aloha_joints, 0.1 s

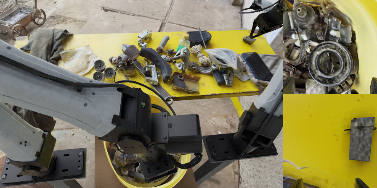R joints -31 125 109 -65 -12 -51, 411 -491 86, 23 10 -97, 36 -93 -1, 43. L joints -99 82 50 -42 -6 -19, -30 -12 73, 6 -30 -95, -98 -19 -1, 65. Camera -174 80 567, 56 -13 -82, -13 -99 6
[-1.735, 1.430, 0.881, -0.731, -0.110, -0.336, 0.66, -0.546, 2.190, 1.900, -1.133, -0.204, -0.897, 0.44]

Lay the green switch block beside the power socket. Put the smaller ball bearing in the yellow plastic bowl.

[-1.675, 1.367, 0.901, -0.823, -0.091, -0.289, 0.67, -0.479, 2.029, 1.763, -1.152, -0.166, -1.012, 0.45]
